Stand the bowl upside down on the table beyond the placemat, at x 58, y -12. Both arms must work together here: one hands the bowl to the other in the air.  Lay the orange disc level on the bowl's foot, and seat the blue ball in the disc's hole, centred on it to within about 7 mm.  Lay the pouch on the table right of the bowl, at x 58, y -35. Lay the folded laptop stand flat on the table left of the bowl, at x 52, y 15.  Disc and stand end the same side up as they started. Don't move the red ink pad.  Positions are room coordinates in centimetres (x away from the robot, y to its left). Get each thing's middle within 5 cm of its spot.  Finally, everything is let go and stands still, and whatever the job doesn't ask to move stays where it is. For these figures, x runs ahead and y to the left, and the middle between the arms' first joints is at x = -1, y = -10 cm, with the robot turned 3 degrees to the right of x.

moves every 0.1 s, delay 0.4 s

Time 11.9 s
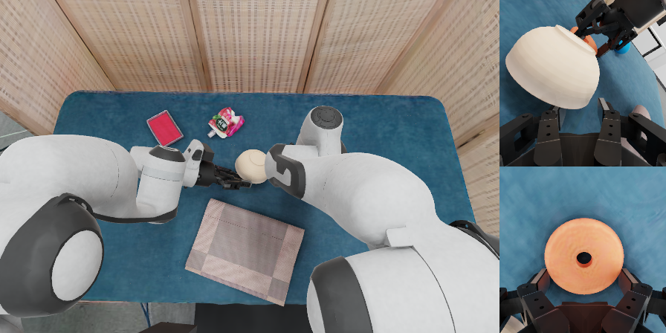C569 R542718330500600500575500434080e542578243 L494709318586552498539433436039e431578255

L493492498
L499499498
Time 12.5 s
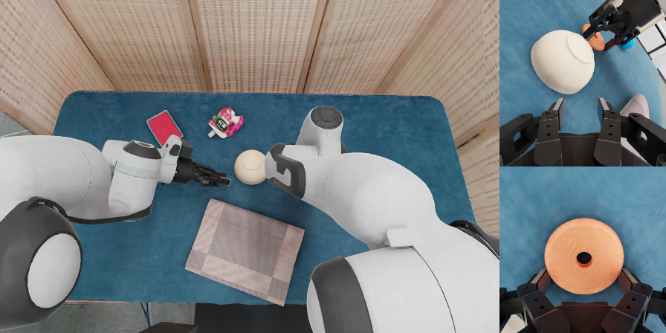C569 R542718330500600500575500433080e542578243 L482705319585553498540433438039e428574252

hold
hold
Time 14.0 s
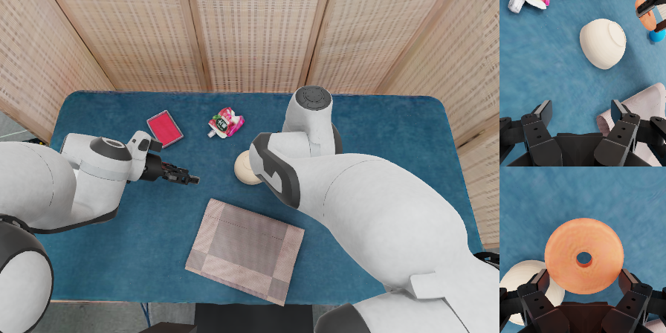C569 R526699329499600500575501434080e539569233 L454702320571570504562441448074e425567244

R475497500 L439500500496492515500
R492497502 L438500500495492514500
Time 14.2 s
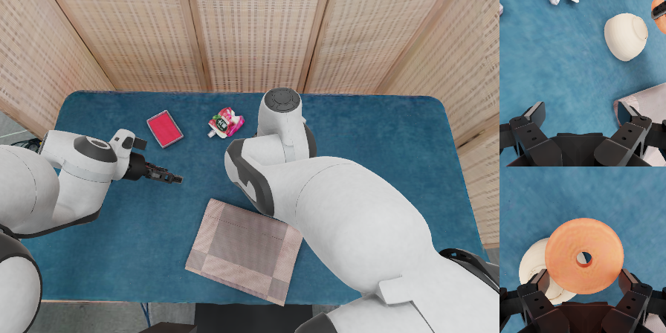C569 R510700329500600500575500434080e534571233 L437703320561579506573447456085e423565241

R498496502 L438500500495492514500
R499496500 L437501501495492515500
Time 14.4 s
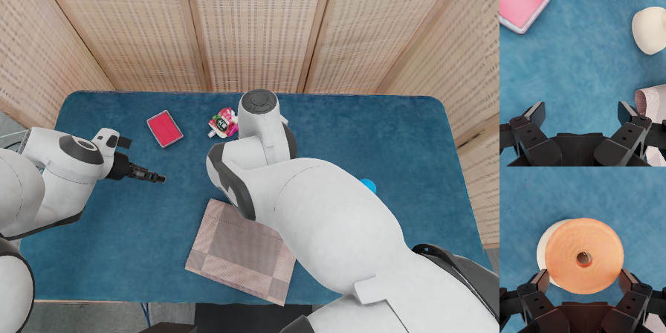C569 R500700328500600500575500434080e531572234 L423703321551586507581455462085e422564240

R499496500 L438502501495492515500
R499496500 L439502501495492514500
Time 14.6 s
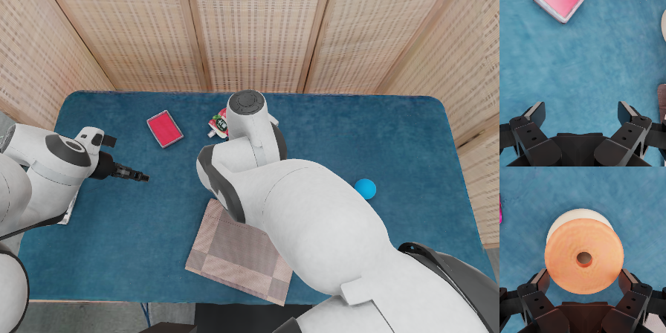C569 R498700328500600500575500434080e530573234 L410703321541591507588463469085e421564240

R499496500 L437501502496492514500
R499496500 L442501501496493514500
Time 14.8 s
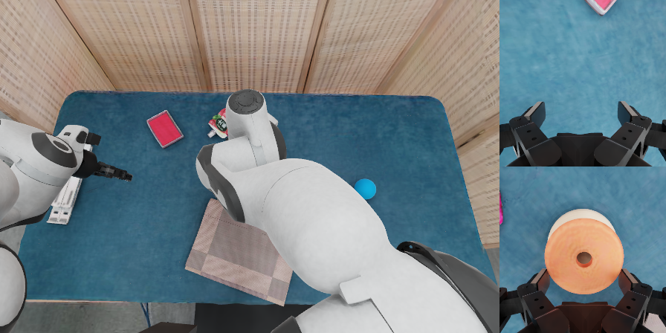C569 R499700328500600500575500434080e530573234 L395703321530595506593472476085e420565241

R499497500 L450500501496494513500
L467500502497495509500
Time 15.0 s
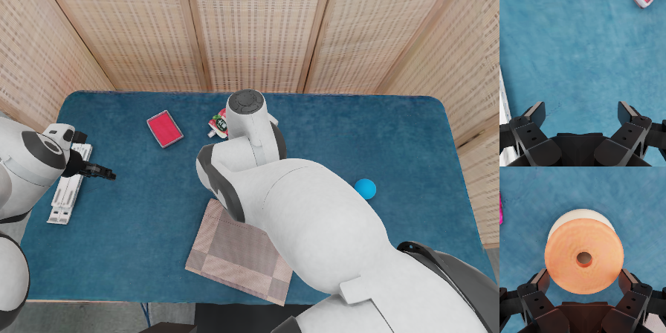C569 R499700328500600500575500434080e530573234 L382703322520598505597481483085e419567243

L477500501498497505500
L490500500
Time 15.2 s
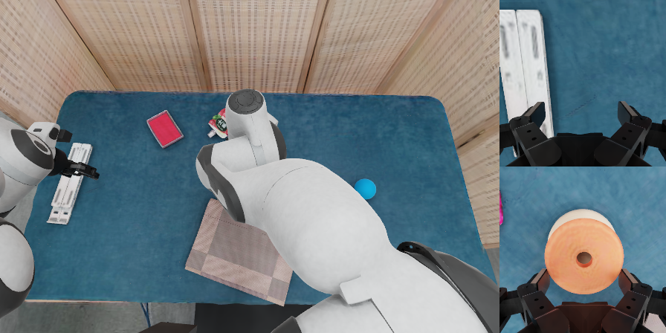C569 R498700328500600500575500434080e530573234 L369704322509600503599491488085e419569245

L497499500
hold
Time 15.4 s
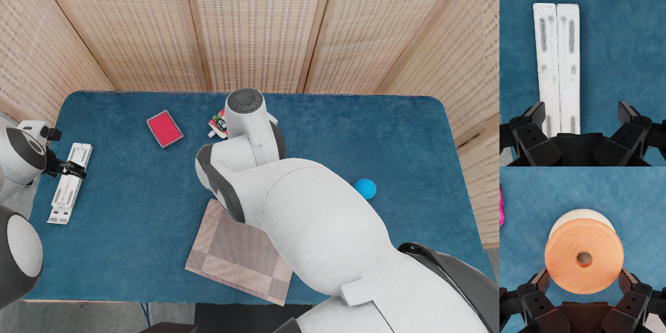C569 R498699328500600500575500434080e530573234 L361704322502600501600498492085e419571247

hold
hold
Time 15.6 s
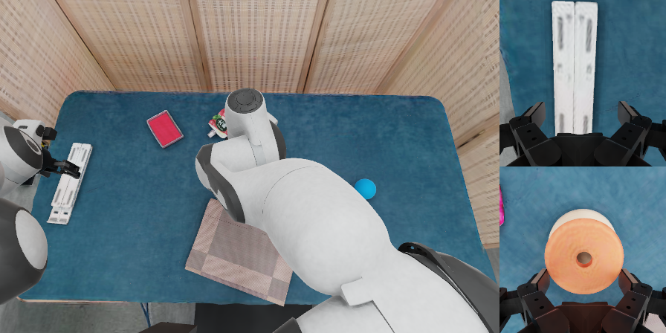C569 R498699328500600500575500434080e530573234 L358704322500600500600500493085e418572248

hold
hold
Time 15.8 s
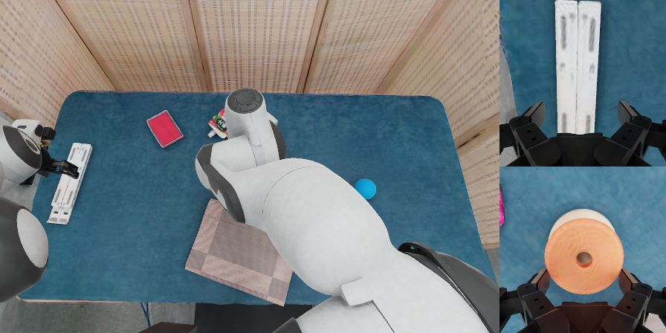C569 R498700328500600500575500433080e530573234 L358704322500600500600500493085e418572249

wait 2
R500505501
R500511502
R500513503
R500510502
R499503501
hold
R500501500500500500514
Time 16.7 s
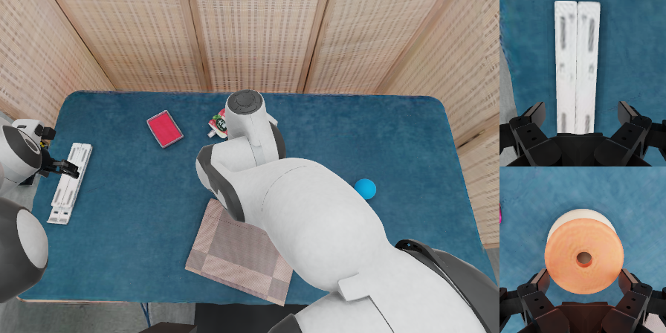C569 R499703329500600500575500433080e529574235 L358704322500600500600500493085e419572248

R500501500500500500505
R500501500500500500505
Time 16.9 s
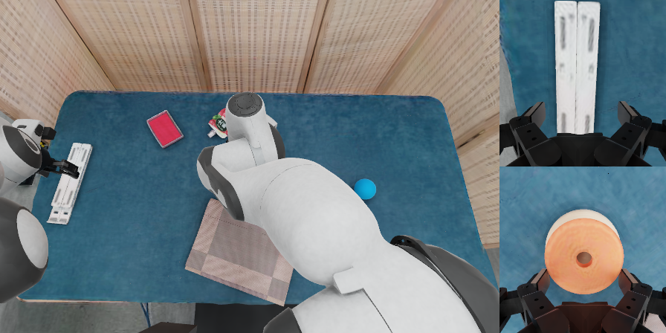C569 R498703329500600500575500433080e529575236 L358704322500600500600500493085e419572248

R500501500
hold
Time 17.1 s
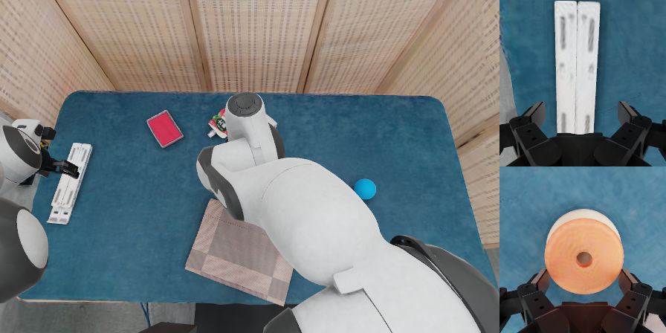C569 R498703329500600500575500433080e529575236 L358704322500600500600500493085e419572248

hold
hold
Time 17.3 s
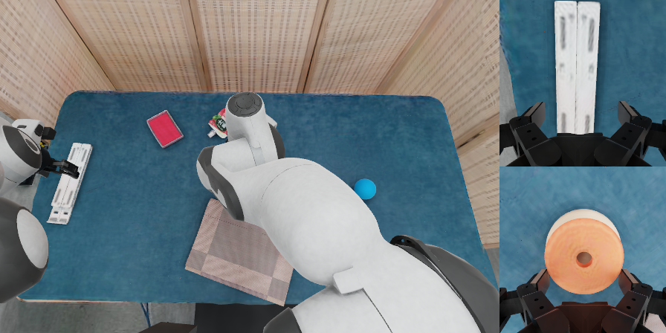C569 R498703329500600500575500433085e529575236 L358704322500600500600500493085e419572248

hold
hold
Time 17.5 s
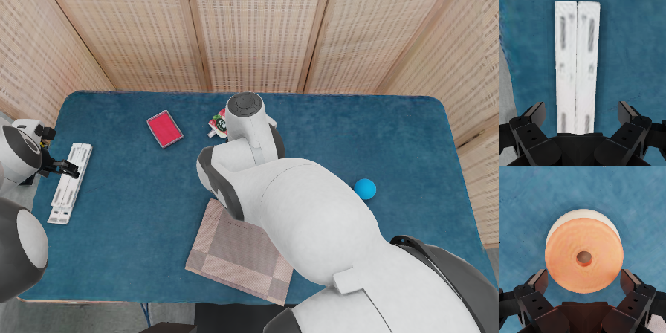C569 R498704329500600500575500433085e529575236 L358704322500600500600500493085e419572248

R497493497
R495486494
R488479504501501501500
R484479516501501502500
R474494534502502503460
R465508543503503505460
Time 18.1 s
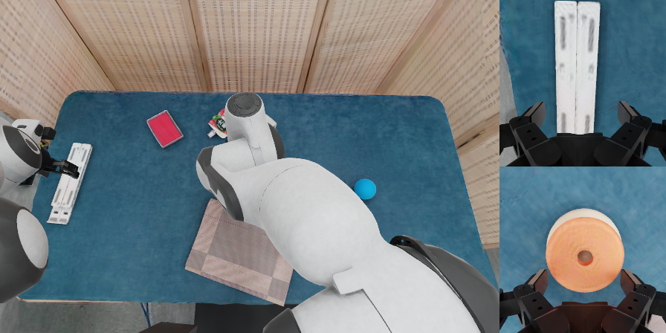C569 R497701328500600500575500434085e529574235 L358704322500600500600500493085e419572248

R461515548504504505460
R462512547504504505466
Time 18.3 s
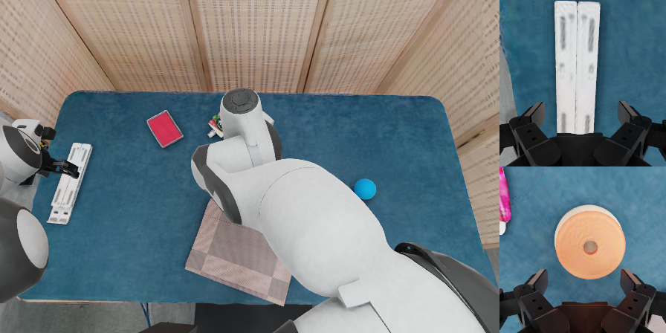C569 R494696331499600502574502433085e529574235 L358704322500600500600500493085e419572248

R467506542504503504475
R470506537503502504484
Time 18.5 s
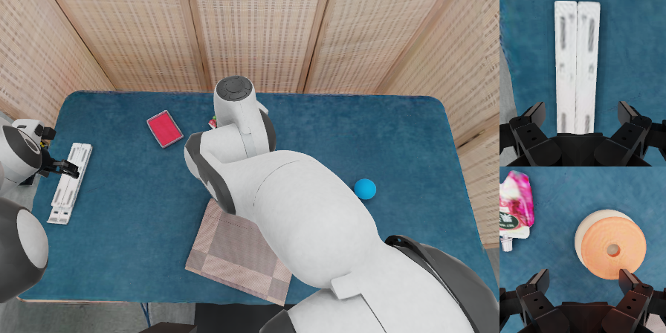C569 R489697338496600504573505432077e527578237 L358704322500600500600500493085e419572248

R480505526502502503493
R486502518
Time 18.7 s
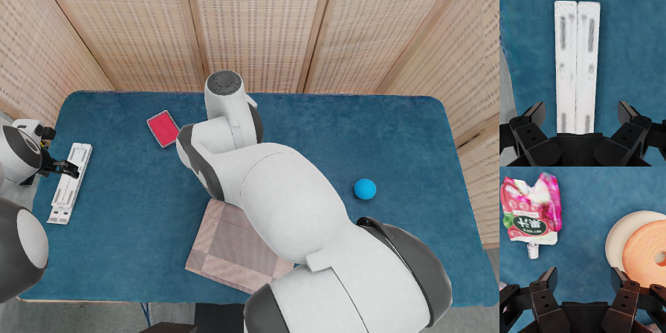C569 R479701350492599509570512430054e524589244 L358704322500600500600500493085e419572248

R495499507
R498499503
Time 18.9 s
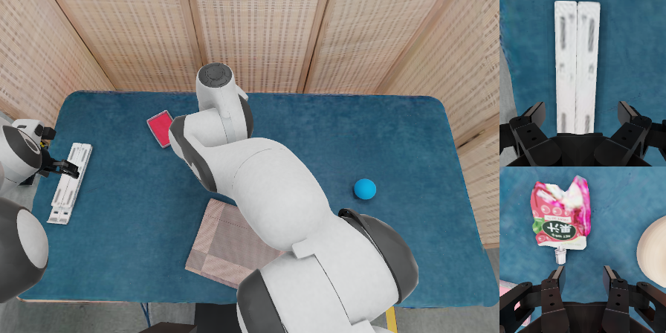C569 R473702358490599512569516429038e522597248 L358704322500600500600500493085e419572248

hold
hold
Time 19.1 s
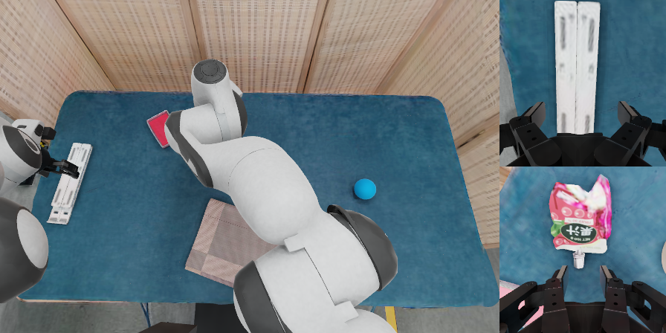C569 R470703362489599513568517428038e521602250 L358704322500600500600500493085e419572248

hold
hold
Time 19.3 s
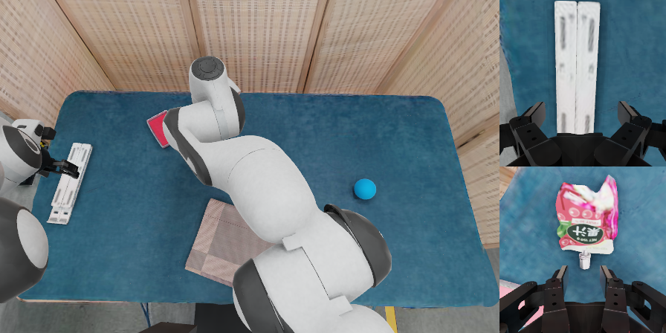C569 R469703362489599513568517428038e520604250 L358704322500600500600500493085e419572248

R499506500500501500500 L495509499500502500500
R498514501500502500500 L490517497500504500500
R497524503 L491527498
R496528504501502500500 L497528502
R497521504 L502522504
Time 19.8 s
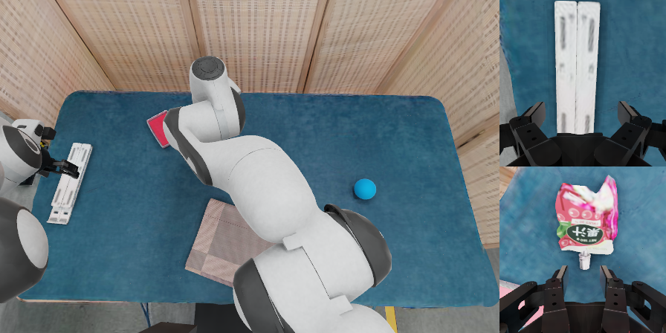C569 R469703362488599512567517428038e520604250 L358704322500600500600500493085e418572249

R498512503 L500517503
R499503502500500500462 L498508501500500500460
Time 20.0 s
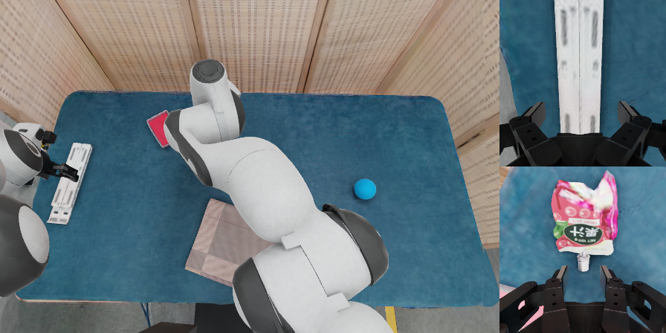C569 R469708363489599512566517427038e520608251 L355710320500600500599500490085e417575251

R500501501500500500462 L499503502500500500460
R500500500500500500465 L501500502500500500460
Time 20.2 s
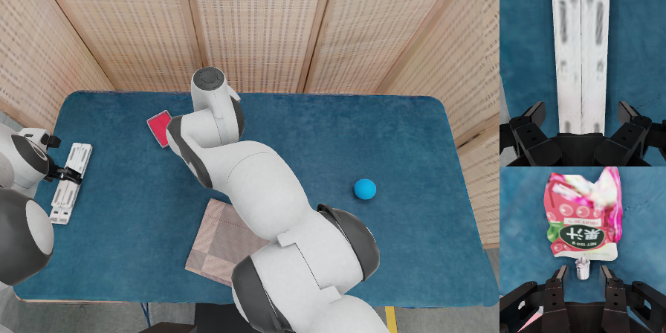C569 R468714363489598513565517426038e519612252 L356715321500600500599500490085e416578253

R500500500500500500474 L500501501500500500460
R500500500500500500482 L500501500500500500460
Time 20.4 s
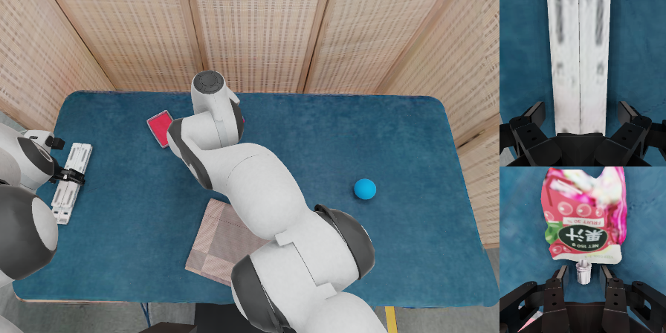C569 R468715364489598513565517426035e519613252 L356717321500600500599500490081e416579254

R500500500500500500484 L500501501500500500460
R500500500500500500484 L500501501500500500460
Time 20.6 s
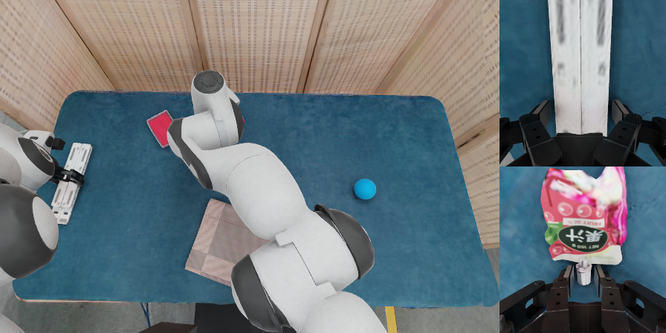C569 R468715364489598513565517426022e519614253 L356717321500600500599500490067e415579254

R500500500500500500484 L500501500500500500460
R500490500 L500493500
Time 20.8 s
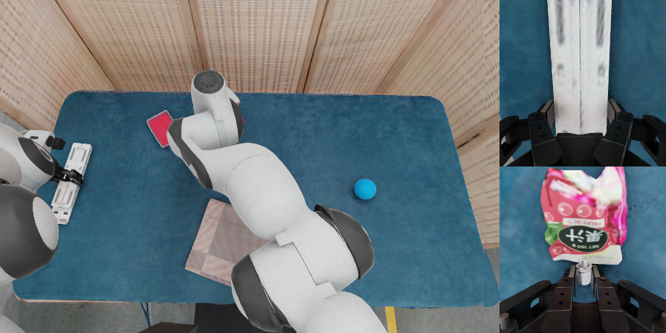C569 R468715364489598513565517426017e519614253 L356717321500600500599500490059e415579254

R500480500 L500484500
R501459499 L517478500500503500490
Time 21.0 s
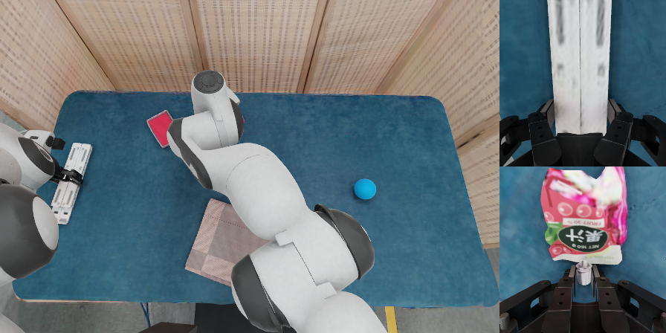C569 R468715364489598513565517426017e519614253 L356717321500600500599500490059e415579254

R502446498 L535479499499507500490
R519449489 L554491499500510500490
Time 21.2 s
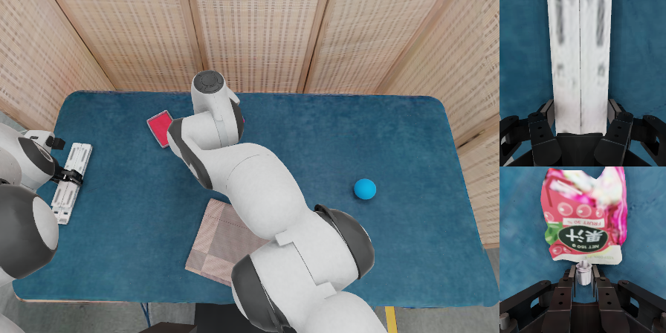C569 R468714364488598513565518426017e519613252 L356716321500600500599500490059e416579254

R537460480 L558499498500510501490
R555486471 L558503497500511500490
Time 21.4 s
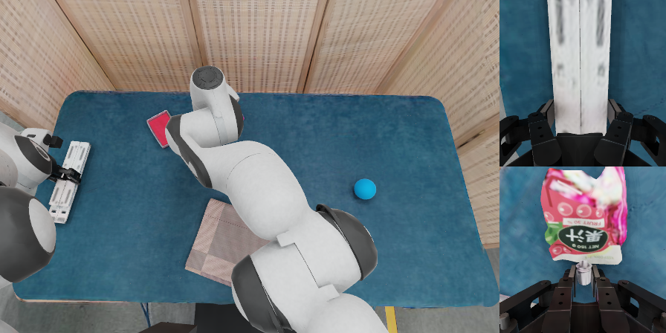C569 R467707364488598513565518426017e520608251 L357711322500600500599500488059e417576252

R558501468 L559501498500511500490
R558511466 L558500500500511500490
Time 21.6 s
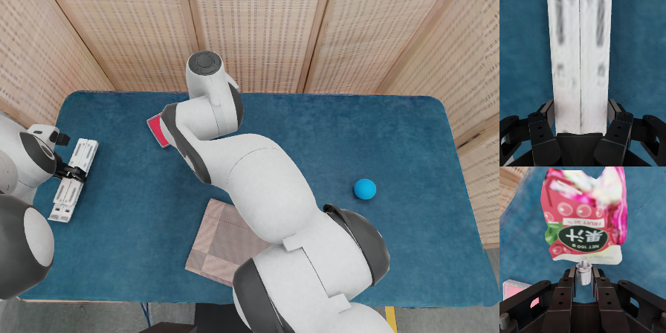C569 R469694363488598513565518426017e522599249 L369709322500600500598500480059e421572249

R557508468 L558501499500511501490
R558504469 L559501499500511501490
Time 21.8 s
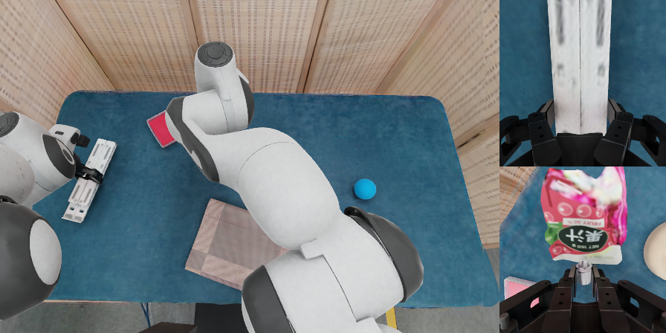C569 R481689358489599513565517426017e526588245 L382710321500600500596500471059e426569246

R558504468 L559500499500511500490
R557506468 L557500499500510500490
